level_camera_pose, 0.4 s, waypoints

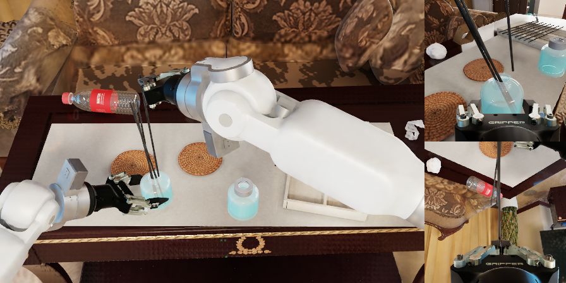R -140 553 683, -57 43 71, -79 -4 -61, 2. L -141 851 666, 71 50 50, 58 0 -82, 68. Camera 886, -2 72 69, 100 2 0
R465638421443543571421496439002 L465713417571550550558500418068

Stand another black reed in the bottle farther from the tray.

R462638420442542570423499437000 L465713417571550550558500418058
